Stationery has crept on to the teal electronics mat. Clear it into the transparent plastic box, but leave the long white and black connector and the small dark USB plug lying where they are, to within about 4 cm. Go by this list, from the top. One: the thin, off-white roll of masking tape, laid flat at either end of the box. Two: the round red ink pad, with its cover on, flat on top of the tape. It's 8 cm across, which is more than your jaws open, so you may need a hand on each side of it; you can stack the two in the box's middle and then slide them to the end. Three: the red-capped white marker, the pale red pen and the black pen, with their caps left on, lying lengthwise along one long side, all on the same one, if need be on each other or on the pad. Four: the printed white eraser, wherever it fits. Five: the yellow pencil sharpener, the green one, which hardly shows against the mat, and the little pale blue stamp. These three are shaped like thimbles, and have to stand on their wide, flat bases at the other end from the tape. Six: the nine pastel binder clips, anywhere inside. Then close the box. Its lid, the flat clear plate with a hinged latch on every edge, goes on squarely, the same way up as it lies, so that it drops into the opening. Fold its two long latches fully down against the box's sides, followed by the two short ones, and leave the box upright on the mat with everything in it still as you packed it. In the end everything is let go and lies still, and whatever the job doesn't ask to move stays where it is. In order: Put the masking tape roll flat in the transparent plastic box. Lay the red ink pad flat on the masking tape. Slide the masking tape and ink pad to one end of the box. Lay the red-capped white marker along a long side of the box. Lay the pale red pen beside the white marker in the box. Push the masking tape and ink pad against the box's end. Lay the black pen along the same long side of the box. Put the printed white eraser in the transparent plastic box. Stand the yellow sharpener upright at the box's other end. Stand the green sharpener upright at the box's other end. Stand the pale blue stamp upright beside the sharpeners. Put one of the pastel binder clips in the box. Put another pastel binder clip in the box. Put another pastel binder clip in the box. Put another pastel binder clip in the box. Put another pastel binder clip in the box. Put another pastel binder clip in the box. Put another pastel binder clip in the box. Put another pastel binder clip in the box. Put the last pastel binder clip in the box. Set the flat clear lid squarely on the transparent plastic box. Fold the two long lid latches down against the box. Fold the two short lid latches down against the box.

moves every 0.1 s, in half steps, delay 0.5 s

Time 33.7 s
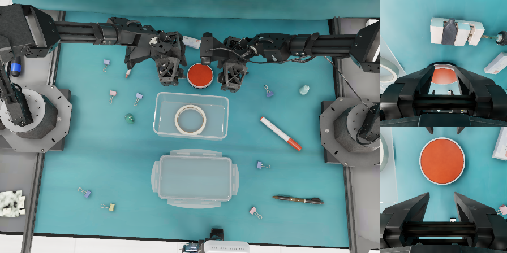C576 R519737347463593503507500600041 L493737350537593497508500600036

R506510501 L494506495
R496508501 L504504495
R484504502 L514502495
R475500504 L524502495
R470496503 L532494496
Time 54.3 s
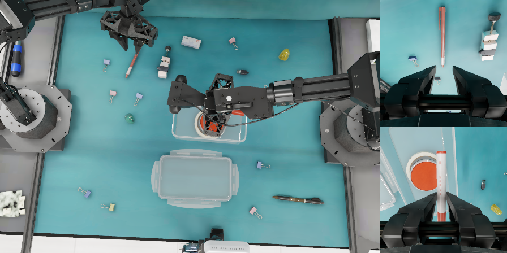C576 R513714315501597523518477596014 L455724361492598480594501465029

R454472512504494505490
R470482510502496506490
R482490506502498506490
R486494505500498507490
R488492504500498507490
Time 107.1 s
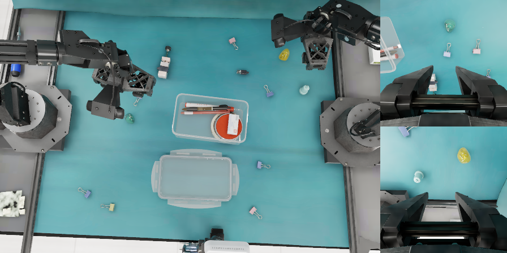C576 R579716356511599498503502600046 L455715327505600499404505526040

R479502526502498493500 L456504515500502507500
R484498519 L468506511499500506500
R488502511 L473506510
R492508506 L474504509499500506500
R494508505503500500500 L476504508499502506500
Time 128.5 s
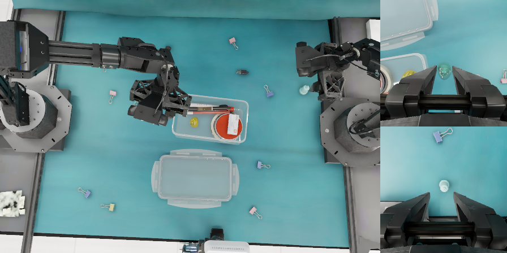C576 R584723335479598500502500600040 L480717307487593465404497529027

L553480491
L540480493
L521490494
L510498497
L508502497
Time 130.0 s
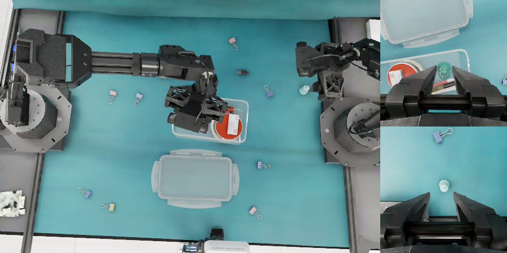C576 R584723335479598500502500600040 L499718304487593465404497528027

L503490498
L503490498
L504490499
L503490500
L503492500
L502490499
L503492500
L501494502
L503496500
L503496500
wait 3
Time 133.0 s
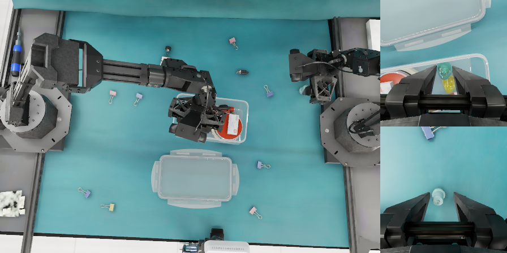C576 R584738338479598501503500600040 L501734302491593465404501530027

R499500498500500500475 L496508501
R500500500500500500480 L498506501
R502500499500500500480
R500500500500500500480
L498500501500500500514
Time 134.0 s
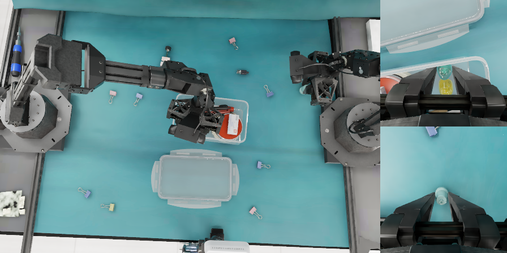C576 R584738337479598500503500600021 L499737301488593465404499529028

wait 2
R500468500 L501470502
R500436500 L503444500
R487400500 L503402500
R474382502501502502490 L507366502502500493500
R451412494 L485390514508502491500
R430446490503502500490 L459428525511504492500
R418468487 L441458531512504493500
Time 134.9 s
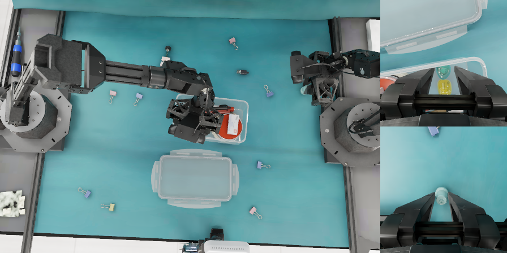C576 R585732336480598499503501600021 L498734301485592464405496529035

R441480491 L456474525508504494500
R438484494 L453482530510504493500
R428484494 L440488533511504494500
R413484487502500503490 L429488538512504493500
R434486492 L449490528508502494500
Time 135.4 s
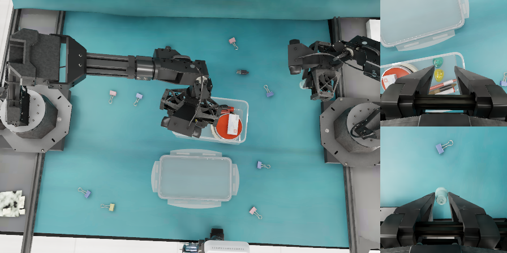C576 R575719333480598500505502600021 L493718304487594469405497531035

R434484495 L449492528510502493500
R424482495502504503490 L438494531511504494500
R412482486 L426494538512506493500
R432482493 L447496529509504496500
R432482493504500505490 L447498529509502496500
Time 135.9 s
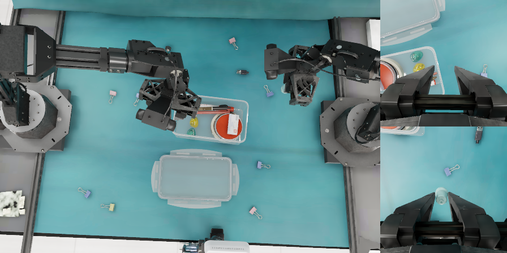C576 R562718329481598499505502600021 L481716310489596476406498533035

R424480492502504506490 L437498532509504496500
R410478487502502506490 L426496538511504494500
R433480490 L446500531510502497500
R433480490 L446502528510504497500
R424478489 L437502532510506497500
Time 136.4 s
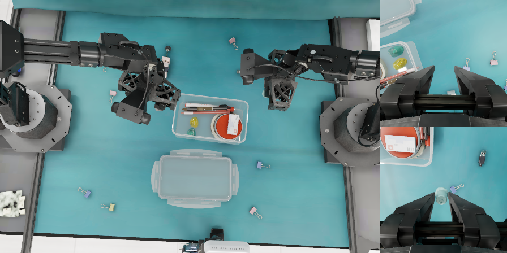C576 R547717326482598500507502600021 L468715317492598483406499535035

R412478483502502503490 L426500538512504496500
R433478487 L446504531509502498500
R432478489502502506490 L446506528509502498500
R423476487502502506490 L436506531509504498500
R411474484502502506490 L426504538510504497500
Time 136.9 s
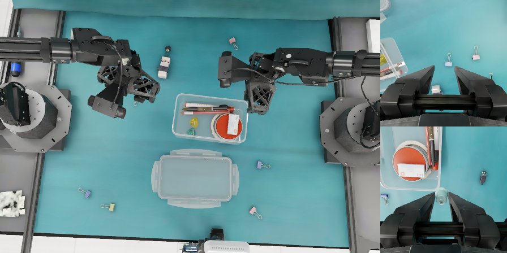C576 R534716323482598500508502600021 L456714323495599489407499538035

R433474487502500506490 L446504528509502498500
R432474489502500506490 L463506520506502501500
R423472487502502506490 L470508513504504502500
R412470483502502506490 L468508517506504501500
R435472486502502506490 L474510512
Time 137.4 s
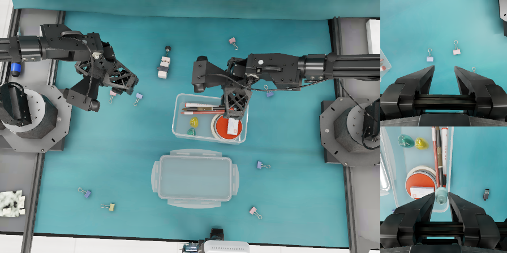C576 R519715319483599500509501600021 L443713330498600496408500540035

R435474486502502506490 L485510506
R432474489502502509490 L494510502
R430474487502500509490 L494508502
R439474488502500509490 L496508501
R451472491502502506490 L496508501
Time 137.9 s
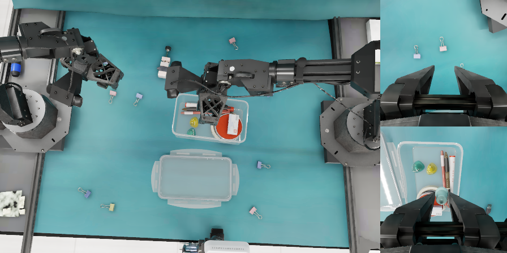C576 R505714315484599501510501599021 L436713333500600500409500541035

R468480494500502507490 L497506500
R482488499502500509490 L498504501
R486492501502500509490
R490494500502500506490
R493496498
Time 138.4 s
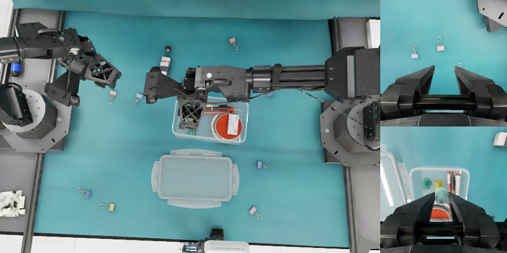C576 R495715313484599501511501599021 L435713333500600501409500541035

R493496498502500506490
R493496498502502506490
R492490499500502507490
R493484498500500507490
R494480502
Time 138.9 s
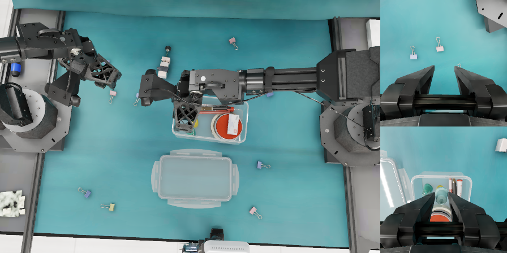C576 R493718313483599501511501599021 L435714333499600500409499541035

R493478500
R494478502
R493476500
R494478502
R496480501
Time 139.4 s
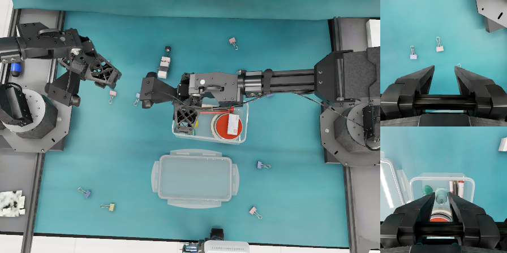C576 R493721312483598501511501599021 L435714334499600500409499541035

R494482499
R496488501
R497494500
R497496500
R498496501
R498496501
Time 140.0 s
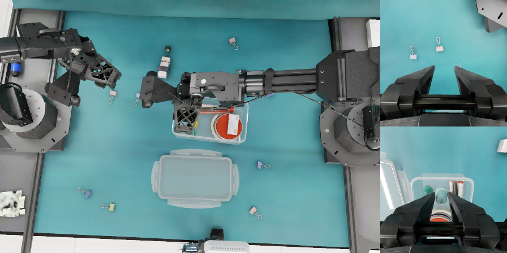C576 R492719312481598502511501599021 L435714334499600500409499541035

R497498500
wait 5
R499510496
R500522490
R498550491
R502578493
R506572498501502494490
R512576499500502493490
R510582500500500493490
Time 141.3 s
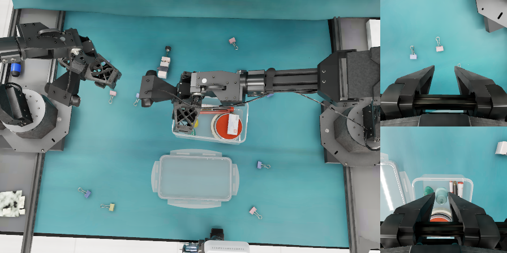C576 R491718312479598502511501599021 L435714334499600500409499541035

R512582499
R512574499
R513554500
R512536499
R512526499
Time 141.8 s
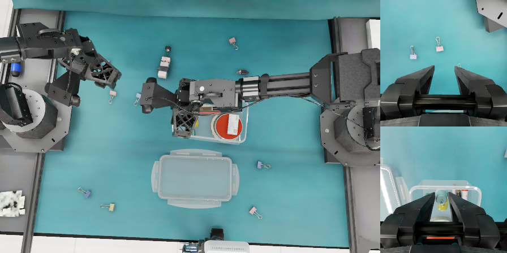C576 R490729311478598502511500599021 L435714334499600500409499541035

R512524499
R513522500
R512524499
R508516501
R506510501
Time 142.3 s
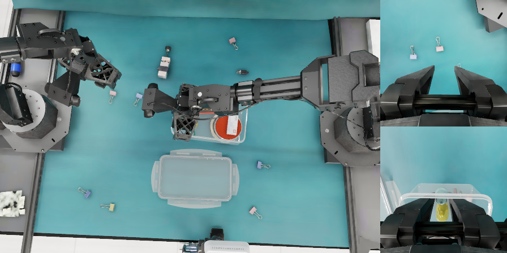C576 R491735311478598502511500599021 L435714334499600500409499541035

R504506499500502500514
R502502499500500500506
hold
hold
hold
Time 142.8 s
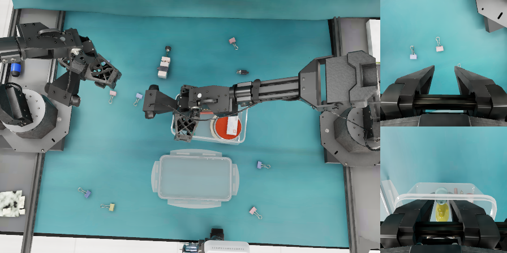C576 R492738311480598502511500599021 L435714334499600500409499541035

hold
hold
hold
hold
R498468501
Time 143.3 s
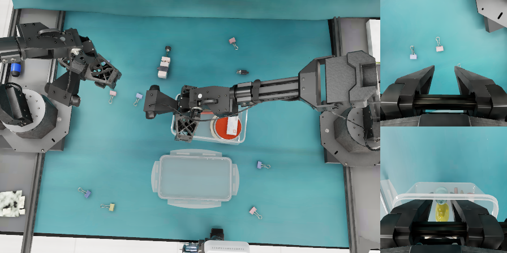C576 R492738311481598502511500599027 L435714334499600500409499541035

R500440500
R496442501
R488424501500500507500
R490412500
R491398502
R490416500
R515440484500500503500
R537454462500500500500
R550458450499500498500
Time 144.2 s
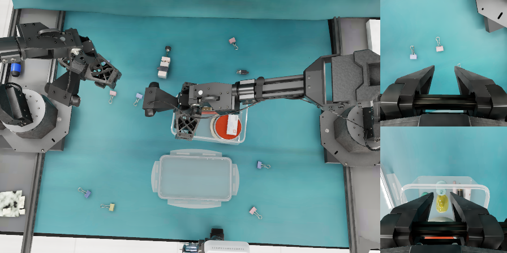C576 R493729311483599502512500599027 L435714334499600500409499541035

R559472446
R563482448500500497500
R565488449500502497500
R547490463
R549492461500500497500
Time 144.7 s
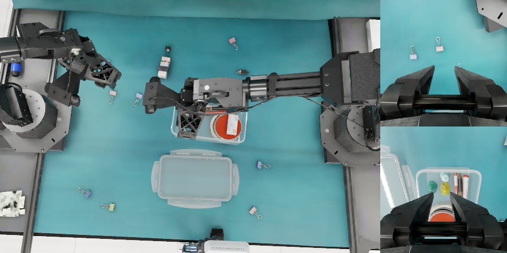C576 R498718306484599501511501599027 L435714334499600500409499541035

R555494459
R560492450500500497500
R546492461
R546494461499502498505
R557496460499502496505
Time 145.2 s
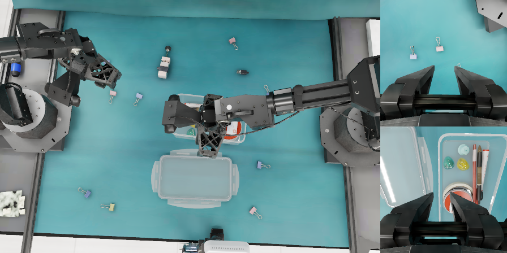C576 R510716296487599501512500599027 L435714334499600500409499541035

R563496451
R549498461
R549498461500500497500
R553500461499502496500
R564498452
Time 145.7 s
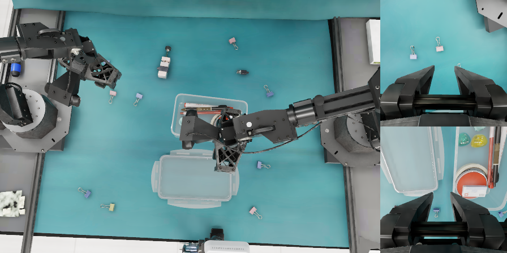C576 R522715286489599501513500599031 L435714334499600500409499541035

R550500463
R551500462501500494500 L512502499
R555502459501502494500 L526506498
R563500451501502494500 L536510498
R550502460 L529508496
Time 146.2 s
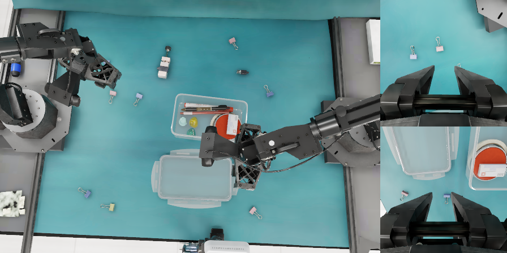C576 R534714275492600500513501599031 L435714334499600500409499541035

R551502465501500494500 L539508496
R556502461 L554512495
R564502452500500493500 L565514494
R551504462 L549510496
R546504465501500494506 L545514494
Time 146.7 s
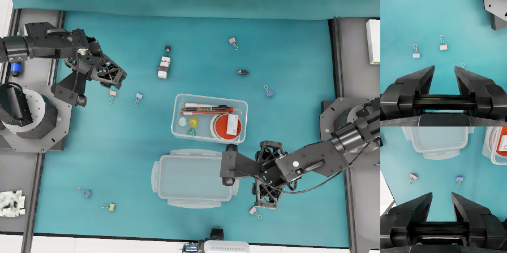C576 R545714265494600500513500599031 L440715334499600500409499541035

R545504467502502496506 L544518495
R548504467 L542518493
R541504472500500497500 L535514494
R533504480 L531512494
R522504489 L524506495
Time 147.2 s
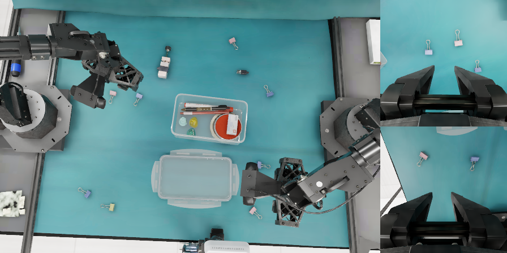C576 R557713255498600500514500599035 L451719334498600500409498541035

R517504490502502496500 L514510495
R516504491 L506514495
R516506491 L504514495
R514506489 L498516494
R513504490 L495518494
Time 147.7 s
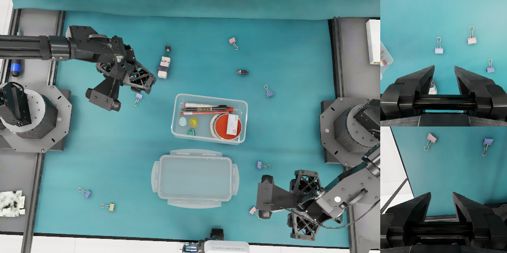C576 R564713249499600499514501599036 L458722333498600500409498541035

R514504492 L494520492
R511504494 L494516492
R506504498 L494510492
R501504502 L492504493
R500504503 L492502493
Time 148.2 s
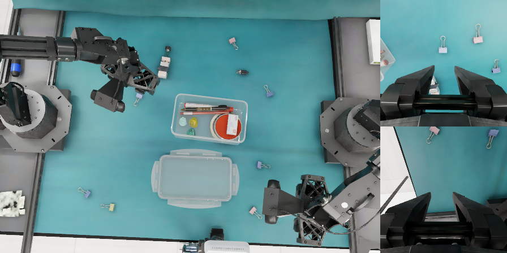C576 R567713247500600500514500599037 L459724333500600501409499541035

R498504501 L492502493
R501504502 L494502492
L495502494
L498500497
R500504500
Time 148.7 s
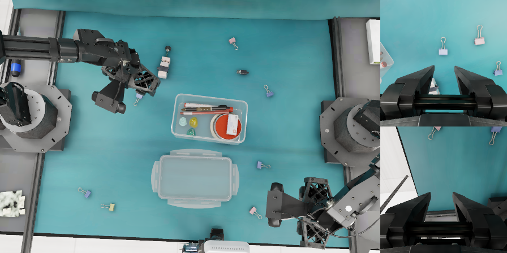C576 R569713246500600500514500599037 L459726333500600501409499541035

R500502500
R498502501
hold
hold
L504516499
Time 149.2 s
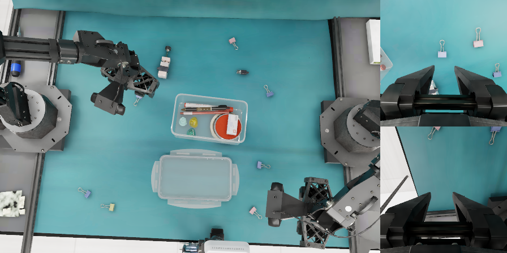C576 R569713246500600500514500599037 L458727332499600500409499541035

L510536497
L508560497
L503574498
L497568500
L497558500
L496536501
L497520500
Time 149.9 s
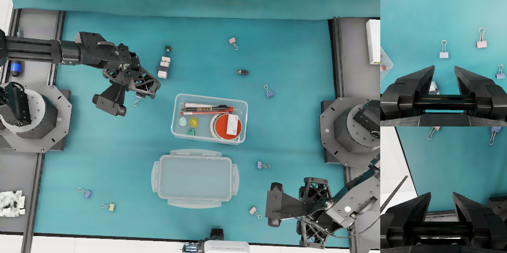C576 R569713246500600500514500599037 L460731332500600501409500541035

L494512499
L494510499
L494508499
L496508498
L497506500
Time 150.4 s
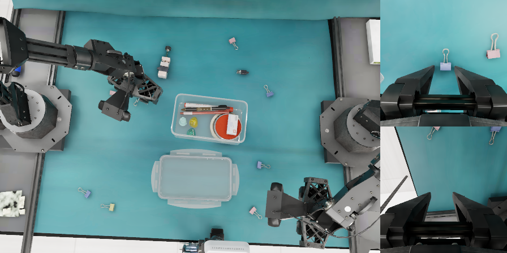C576 R569714246500600500514500599037 L460740332500600501409500541035

L497504500
L497502500498500501465
L500502500500500500465
L501500502500500500479
L500500503500500500483
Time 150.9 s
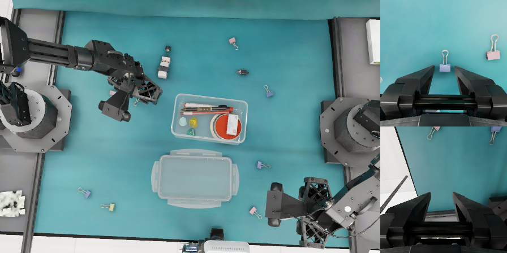C576 R569714246500600500514500599037 L459741332499600501409499541035

L498502501500500500483
L501500502500500500483
L501470502
L500440500500498500490
L506400501500494497490
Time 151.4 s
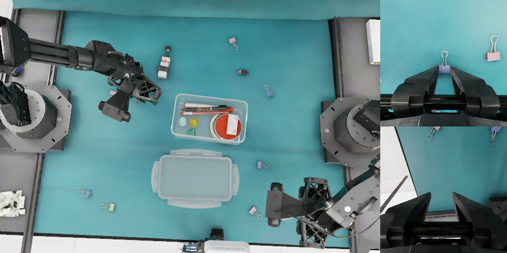C576 R569714246500600500514500599037 L459741332499600500409499541018

L511374502502490496490
L540382490502486496490
L568396477501486494490
L582434466501490494490
L585466464502492496490
L584488465500492497490
L584490465500492497490
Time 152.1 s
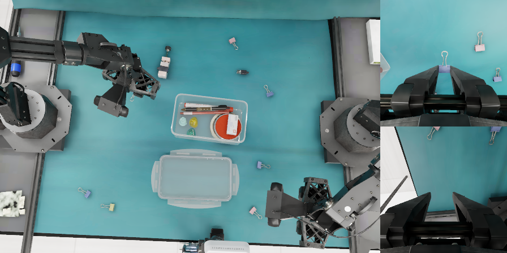C576 R569714246500600500514500599037 L460725332497600500406497535018

L584490465500492497490
L585490464499494496490
L585490464499494496490
L585488464499492496490
L584488462499492496490
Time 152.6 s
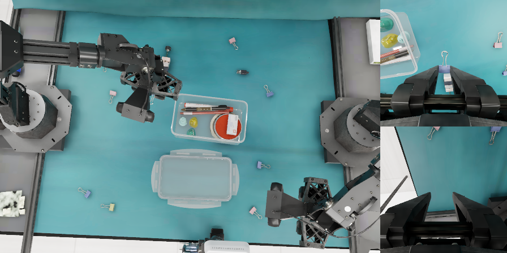C576 R569714246500600500514500599037 L478718324497600501404497527018

L584486462499492496490
L584486462499492496490
L585484464501492494490
L579482466501494494490
L569480469501494494490
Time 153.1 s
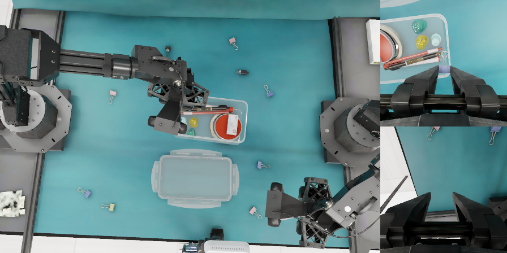C576 R569714246500600500514499599037 L494719318497600501402497522018

L560480473501496494490
L550478477498496494490
L540478483498496494490
L532474486500498493490
L528474487500498493490
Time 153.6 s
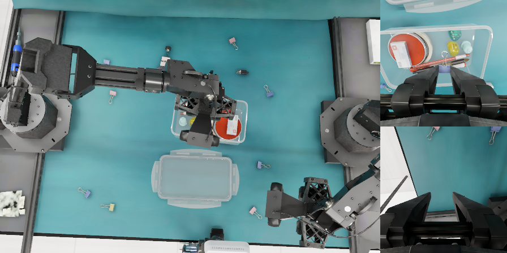C576 R569714246500600500514499599037 L510721311496600501401496516018

L525474486500498493490
L525474486500498493490
L524474489500498493490
L525474486500498493490
L523474488498498494490
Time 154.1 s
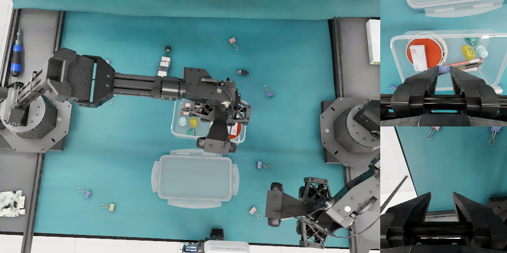C576 R569714246500600500514499599037 L517721308496600501401496514018

L517472490498500494490
L511470494500500493490
L508472494500500493490
L508472494500500493490
L508470494500500493490
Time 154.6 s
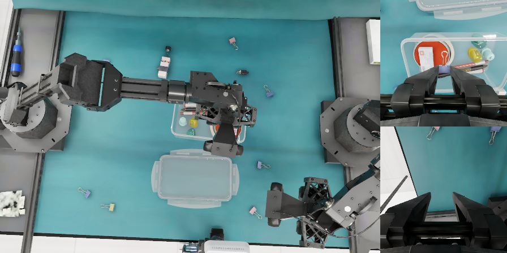C576 R569714246500600501514499599037 L520722307496600501401496512018

L508472494500500493490
L506478498
L503478498
L502482499
L502484499
L500494500
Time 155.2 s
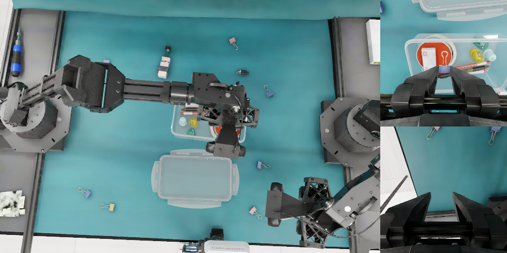C576 R569714246501600501514499599037 L521721306497600501401497512018

hold
hold
L498528501
L495560504
L491562502
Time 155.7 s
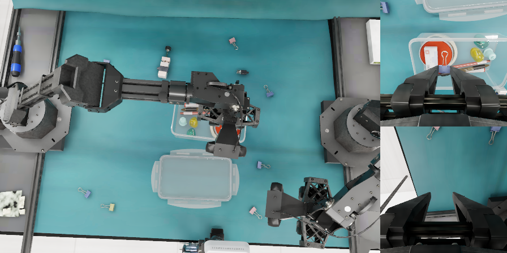C576 R569714246501600501514499599037 L521719306498600501401498512018

L491556502
L494548502
L495536504
L492530503
L492526503
L491526502500500507490
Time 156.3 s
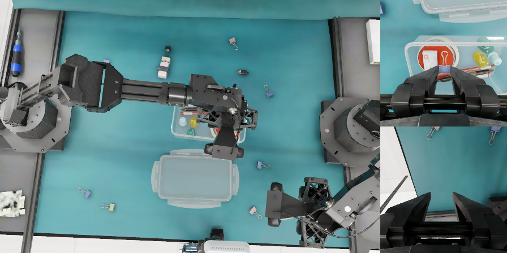C576 R569714246501600501514499599037 L521726306500600501401500512018

L491524502500500507514
L491526504500500507510
L492524503501500504507
L494520502
L497512502
